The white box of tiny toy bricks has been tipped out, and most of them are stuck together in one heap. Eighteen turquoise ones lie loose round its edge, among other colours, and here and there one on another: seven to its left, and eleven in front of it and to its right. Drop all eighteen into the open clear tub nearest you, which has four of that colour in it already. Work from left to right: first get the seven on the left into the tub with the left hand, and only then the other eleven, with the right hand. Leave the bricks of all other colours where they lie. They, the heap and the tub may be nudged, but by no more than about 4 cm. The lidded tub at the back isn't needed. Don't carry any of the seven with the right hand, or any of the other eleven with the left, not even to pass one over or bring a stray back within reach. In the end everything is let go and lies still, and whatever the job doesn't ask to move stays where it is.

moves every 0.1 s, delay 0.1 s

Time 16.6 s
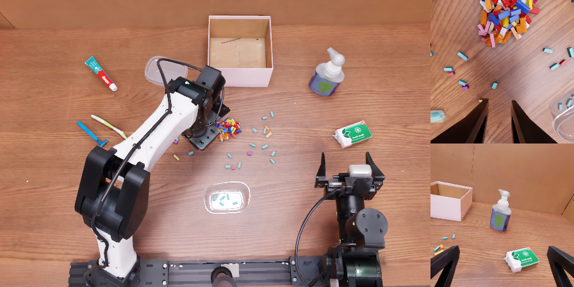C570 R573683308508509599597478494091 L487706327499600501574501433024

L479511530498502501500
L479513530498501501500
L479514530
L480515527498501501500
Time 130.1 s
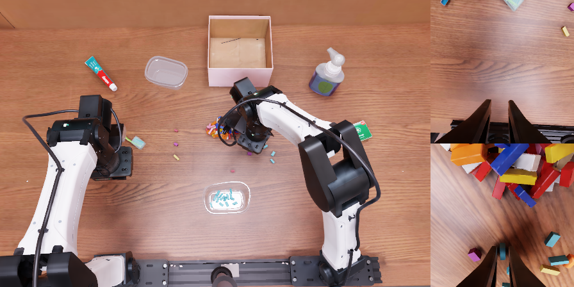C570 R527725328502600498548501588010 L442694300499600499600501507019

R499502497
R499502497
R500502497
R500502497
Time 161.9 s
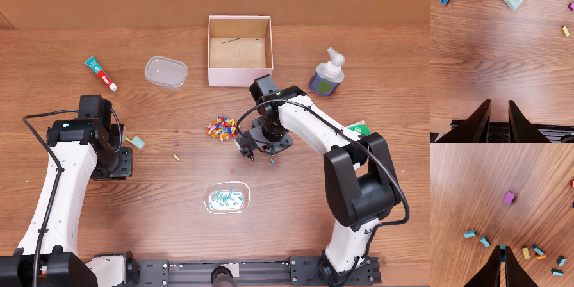C570 R537718327499600500454500589004 L442694300499600498600501507019

R499482502505500502500
R499482502505500502500
R499483501504500502500
R500489500
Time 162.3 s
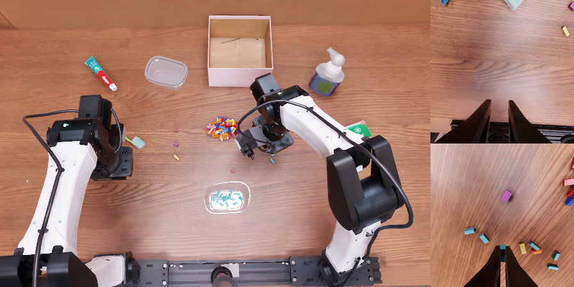C570 R536715327498600503454497589004 L442694300499600498600501507019

R500496500
hold
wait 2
R493493489499501500500
R486485479498502499500
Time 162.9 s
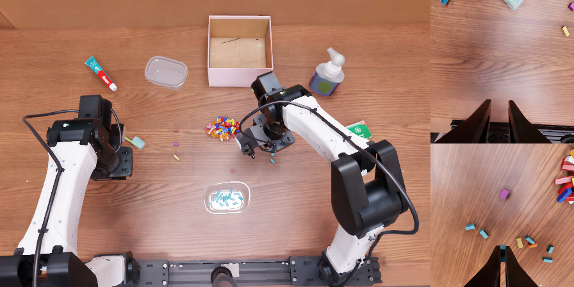C570 R536713327497600504454495589004 L442694300499600498600501507019

R479481471
R474481469501503500500
R476485469500505500500
R477491468500506500500
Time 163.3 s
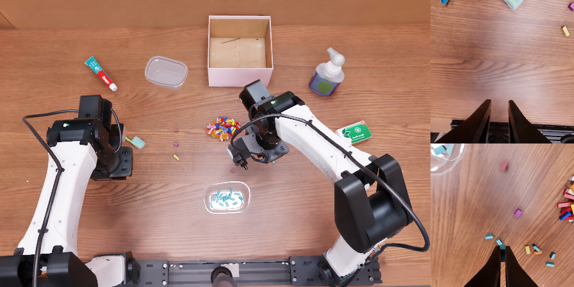C570 R530707317498600502453497588004 L442694300499600498600501507019

R477495468500507499500
R478497467499507499500
R478500467499507499500
R479503468499507499500
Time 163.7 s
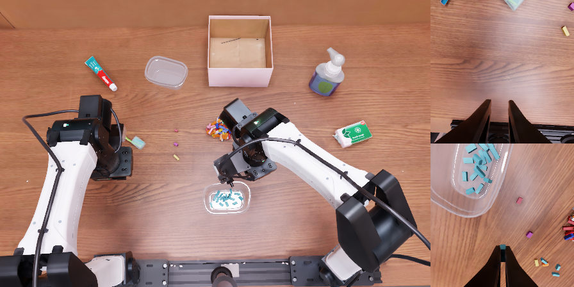C570 R522705306499600501454499589004 L442694300499600498600501507019

R480505469499507499500
R485504479500506500500
R489508485500506500500
R491510489501506500500
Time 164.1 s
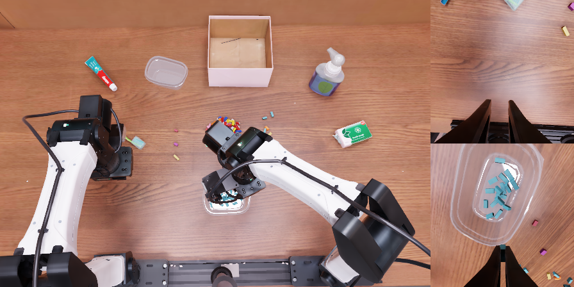C570 R517706296501600499457501590004 L442694300499600498600501507019

R490512490501504500500
R491511492501504500500
R492510494500503500500
R493510494500503500500
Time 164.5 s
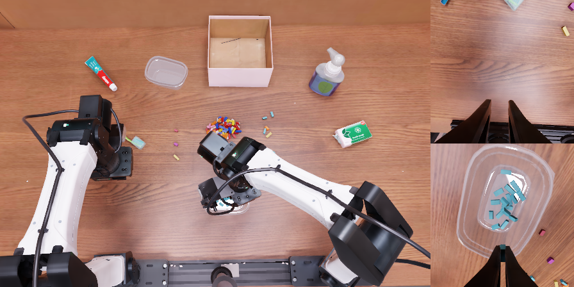C570 R514709293501600499459501591004 L442694300499600498600501507019

R493510495
R494511494
R494512495
R495511495
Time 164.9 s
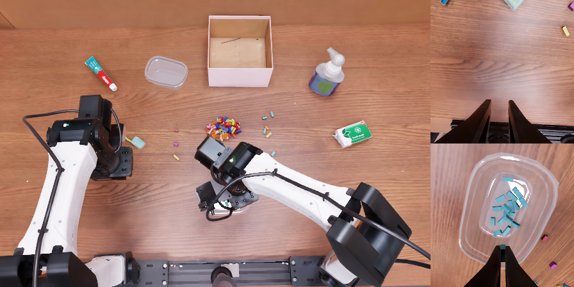C570 R513710291500600500460500591004 L442694300499600498600501507019

R497510497499502498512
R498508499499502498512
R498508500499502498507
R498508500
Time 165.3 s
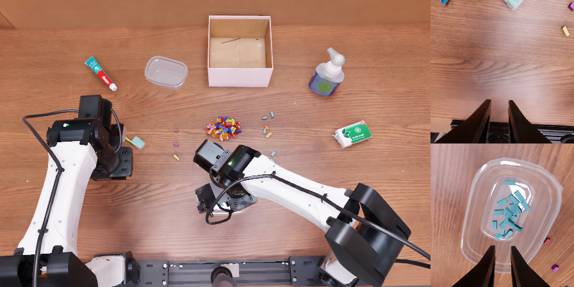C570 R512711290500600500460500592015 L442694300499600498600501507019

R498508500
R497506500
R497503501
R497501501
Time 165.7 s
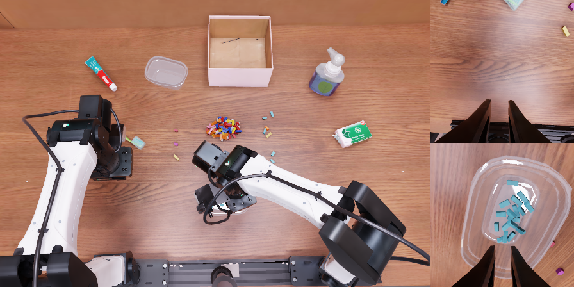C570 R513713290502600498461502592015 L442694300499600498600501507019

R497499502
R498499501
R498499501
R498499501
R498499501
R498499502
hold
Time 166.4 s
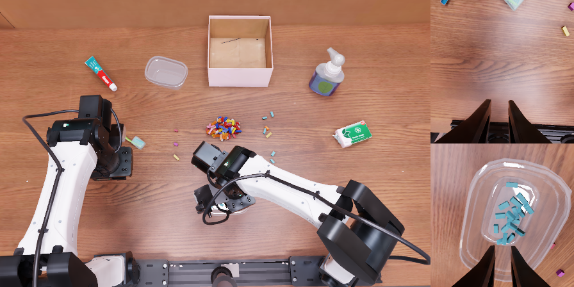C570 R512713290502600499462502592015 L442694300499600498600501507019

hold
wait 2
R502490505
R505481511500501500500
R510477523
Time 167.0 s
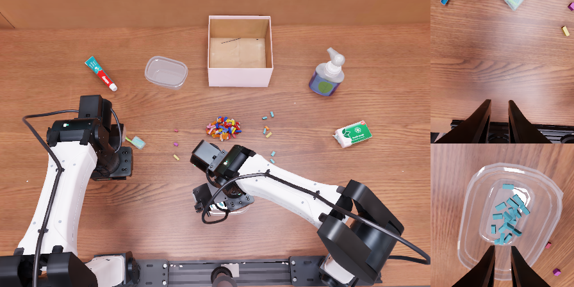C570 R511712291501600499462501592015 L442694300499600498600501507019

R515479532501501501500
R515484531
R517491531499499499500
R519496534498498498500
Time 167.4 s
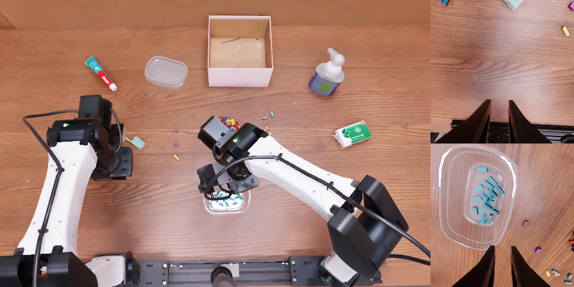C570 R514705300499600501466499594015 L442694300499600498600501507019

R520498538
R515499525499497499500
R515500524499497499500
R517502528499497499500
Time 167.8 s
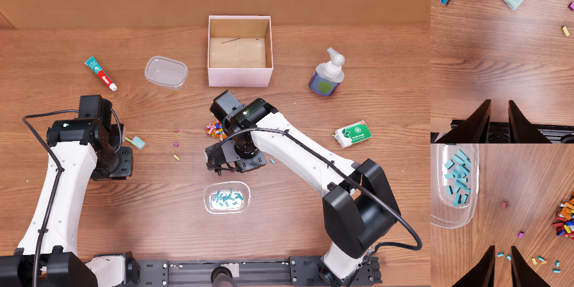C570 R518704312500600500467499595015 L442694300499600498600501507019

R520503536
R517503524498498499500
R516504524498497499500
R517506527498498499500
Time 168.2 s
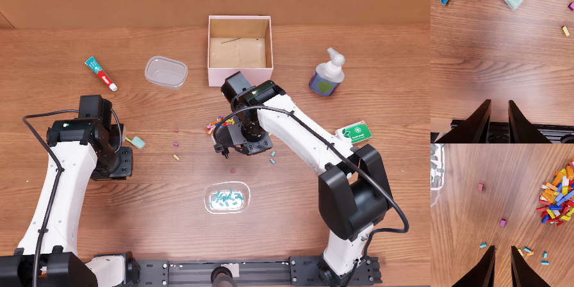C570 R523705323500600501468499595015 L442694300499600498600501507019

R519508535
R517507523
R516509522498498499500
R516510526
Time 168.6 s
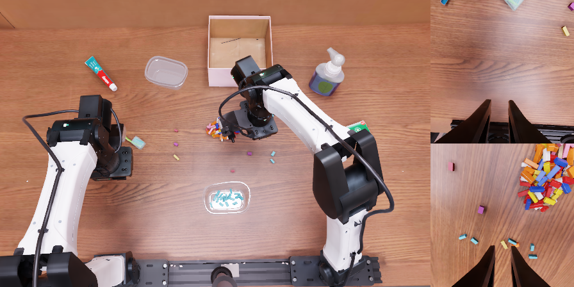C570 R527707333500600501469499595015 L442694300499600498600501507019

R517513530
R517512521
R514512515498498499500
R511511513499498500500
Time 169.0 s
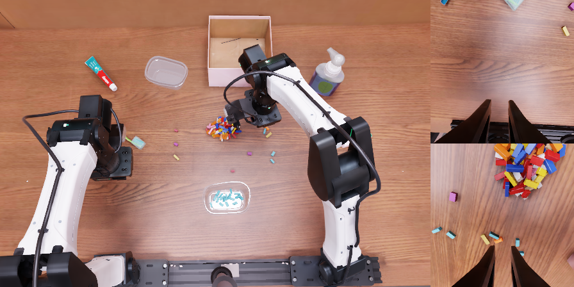C570 R530711342500600501469499595015 L442694300499600498600501507019

R511512513
R512512511500499500500
R509510510
R508508507
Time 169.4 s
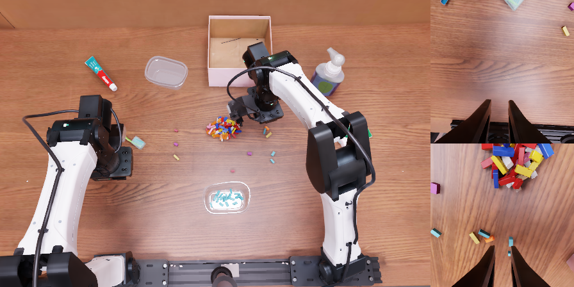C570 R532714346499600501469499595015 L442694300499600498600501507019

R508508506
R508508507
R508507508500500500500
R508507507
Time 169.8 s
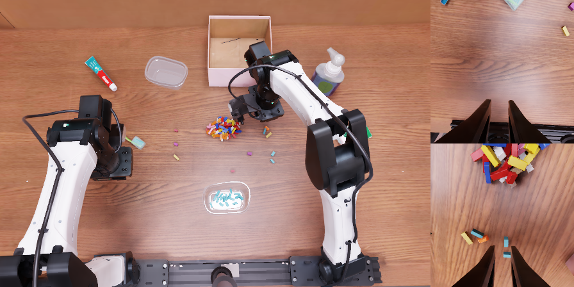C570 R533716348499600501469499595015 L442694300499600498600501507019

R507505505
R506504503
R505503501
R506503501
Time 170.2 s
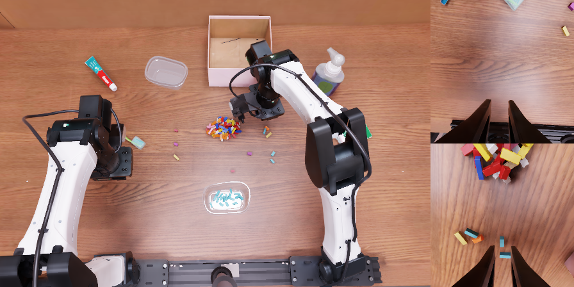C570 R534717350499600502470498595015 L442694300499600498600501507019

R506503501
R505503500
R503502500
hold
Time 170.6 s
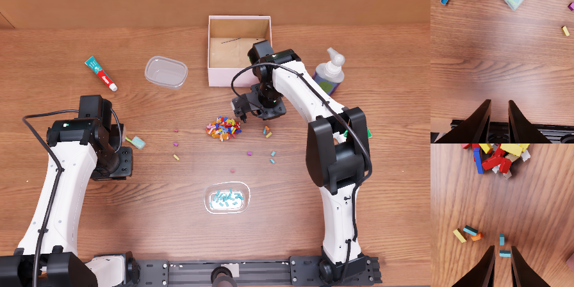C570 R535718350499600502469498595015 L442694300499600498600501507019

hold
hold
R503506500
R506512502498501499500
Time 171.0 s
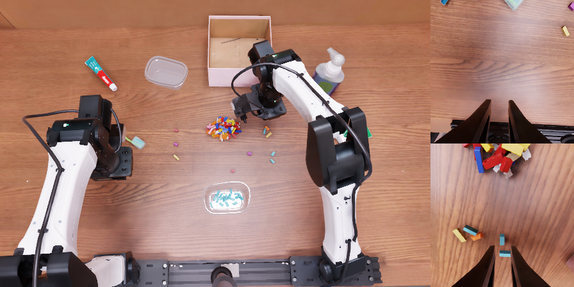C570 R535718350499600502469498595015 L442694300499600498600501507019

R506516499496501499500
R505518496495500498500
R502513496497500499500
R500509497498500499500
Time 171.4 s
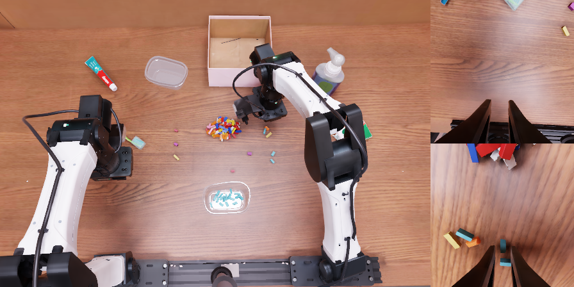C570 R537723350500600498469502595015 L442694300499600498600501507019

R501508496498500499500
R501509496497500499500
R501506496498500499495
R500503497499500500495
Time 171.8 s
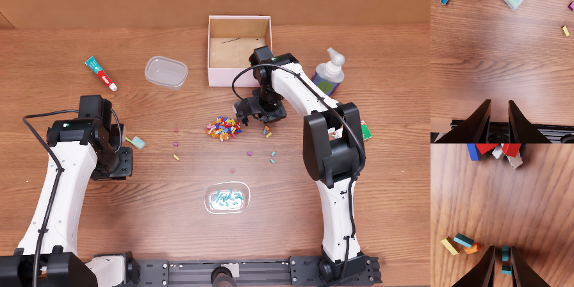C570 R537725350501600497469504595014 L442694300499600498600501507019

R500503497498500500495
R500503497498500499495
R500503497
R500503497
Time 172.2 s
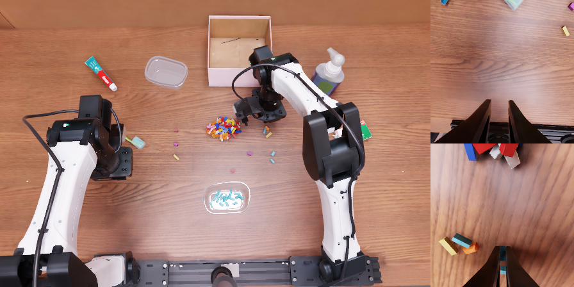C570 R537725350501600497469503595005 L442694300499600498600501507019

R500503497
R501503497
R500503497
R500497499501500500500
R499490501502500501500
R500483501503500501500
R499475501504500502500
R500465499505500502500
R500454499507500502500
R499455502508500503500
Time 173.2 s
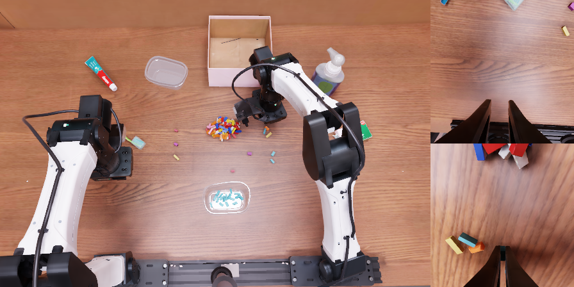C570 R537724349502600495469506595004 L442694300499600498600501507019

R498461505509500503500
R498471504507500502500
R499477502505500502500
R499477502505500502500
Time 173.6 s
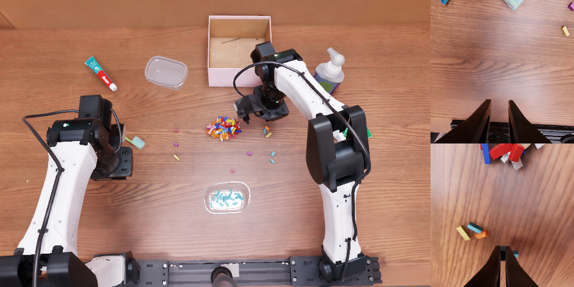C570 R537719349501600497469503595004 L442694300499600498600501507019

R499477502505500502500
R499479502505500502500
R499484502504500501500
R499493501
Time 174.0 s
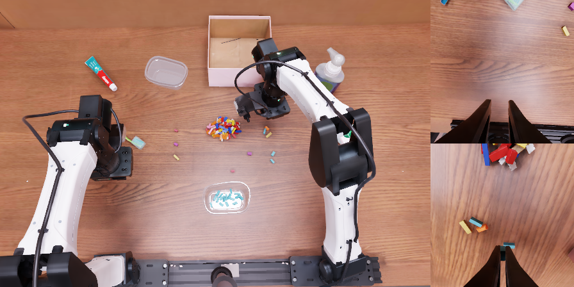C570 R537714349499600501469499595004 L442694300499600498600501507019

hold
R500502499
R501502499
hold
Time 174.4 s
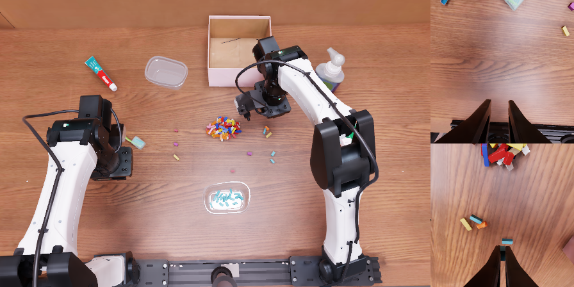C570 R537713350499600502469498595004 L442694300499600498600501507019

hold
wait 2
R495494489500505500500
R489488477499510500500
R484483468500512501500
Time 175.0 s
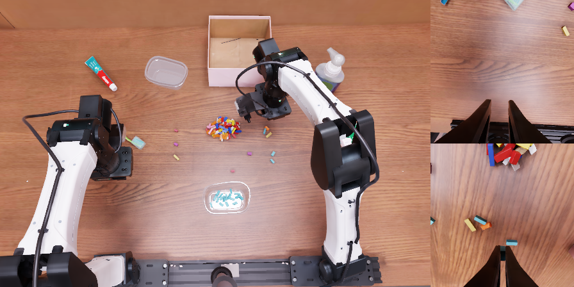C570 R537714347500600500471500596004 L442694300499600498600501507019

R479480465502513501500
R480483466501513501500
R481488466501514501500
R482492465500515501500
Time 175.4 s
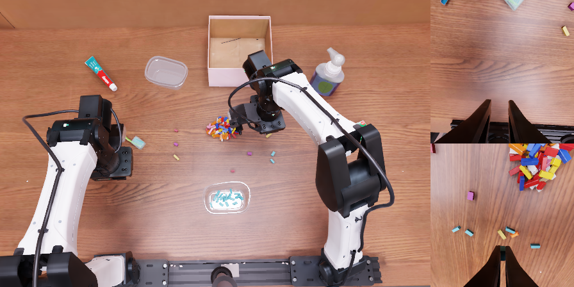C570 R532708335501600500480500598004 L442694300499600498600501507019

R482493467501514501500
R481493467501514501500
R480494466501515501500
R481495467501514501500
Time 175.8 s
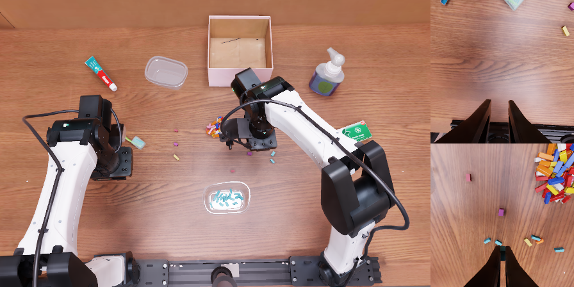C570 R527706322501600499491501600004 L442694300499600498600501507019

R481497466501515501500
R481499465501515501500
R482500466501515501500
R481503466500515501500
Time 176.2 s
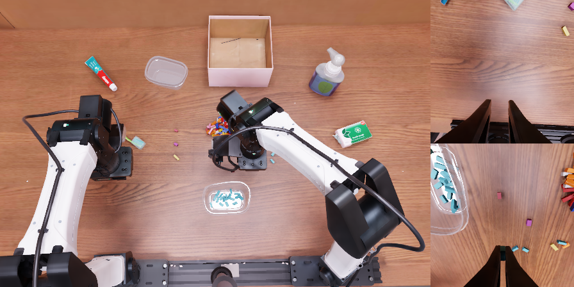C570 R521705309502600499501501600004 L442694300499600498600501507019

R482505467500515501500
R483506469500515501500
R487504478500512501500
R489506484501511501500
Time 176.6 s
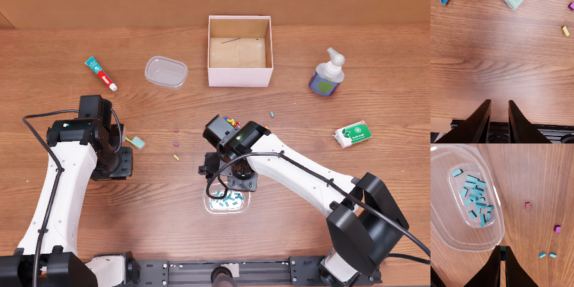C570 R516707298503600499512501599004 L442694300499600498600501507019

R490509487501510502500
R492510487500508501500
R493509489500507501500
R492507491500506501500
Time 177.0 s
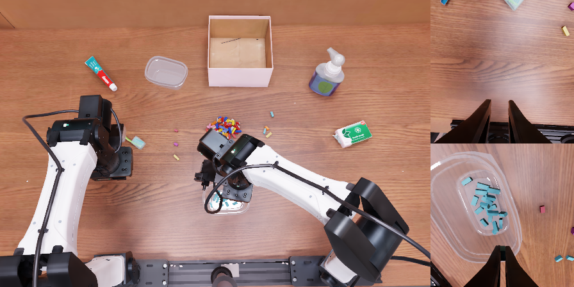C570 R514710294503600500519500598004 L442694300499600498600501507019

R493506492500505501500
R493505493500505501500
R494506493500505501500
R493506493500504501500
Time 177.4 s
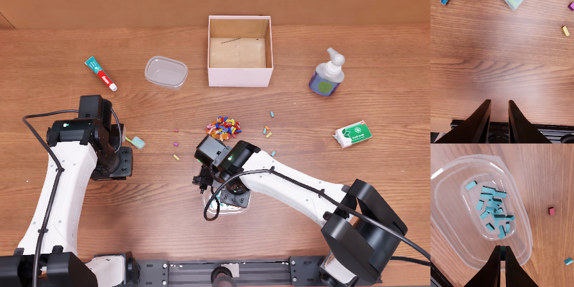C570 R513712291503600500523500597004 L442694300499600498600501507019

R494505494500503501500
R495503496500503501512
R496502498500502501512
R496501499500501501506
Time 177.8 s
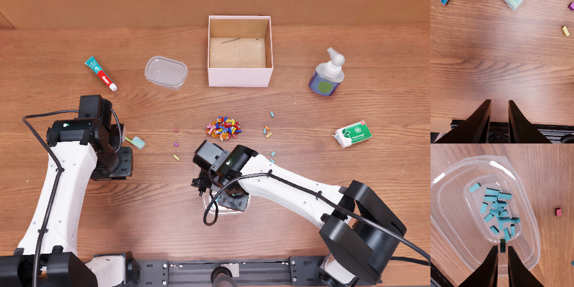C570 R512713290503600500526499597012 L442694300499600498600501507019

R496501499
R496501499
R497501499
R498501499
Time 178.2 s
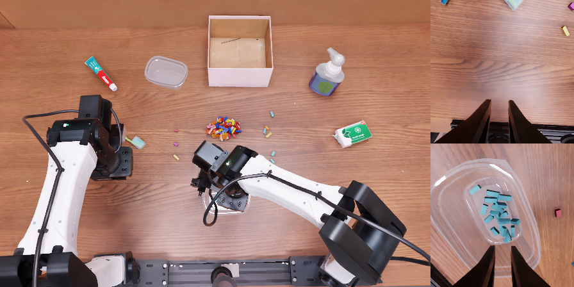C570 R512713290502600500526499597015 L442694300499600498600501507019

R498501499
hold
hold
hold
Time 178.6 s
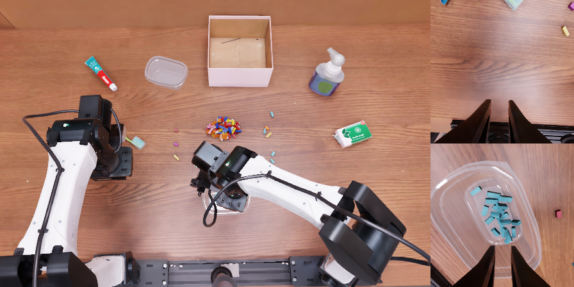C570 R511713290502600500526499596015 L442694300499600498600501507019

hold
R503491502499507500500
R506480505499514500500
R514474516500518501500
R517470528503519503500
R518473529503516503500
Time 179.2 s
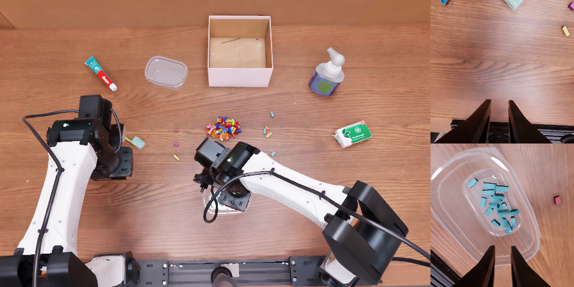C570 R515710291504600498537501593015 L442694300499600498600501507019

R521482530503514502500
R524491531503514502500
R529494534502514502500
R530500533502513501500
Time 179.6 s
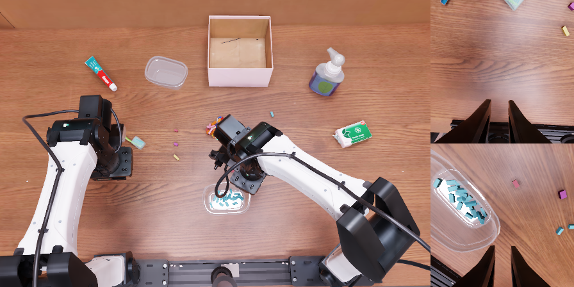C570 R522707299503600498553500585015 L442694300499600498600501507019

R529506532502512501500
R526511529501510500500
R521512519499507499500
R517516513499505499500
